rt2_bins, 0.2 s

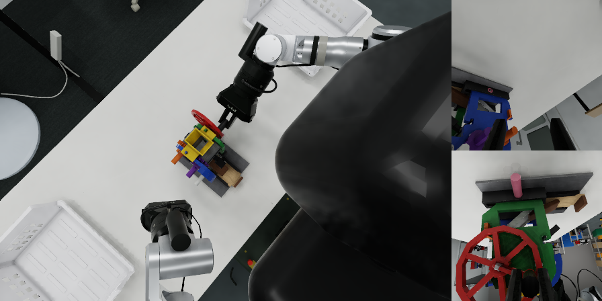R 327 -90 167, -4 78 -63, -100 -2 4, 19. L 287 200 197, 47 -10 -87, 66 69 28, 49. Camera 170 86 932, 13 -14 -98, -75 -66 0

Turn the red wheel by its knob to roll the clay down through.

0 127 128 126 128 128 128 255 128 128 128 128 128 128 116
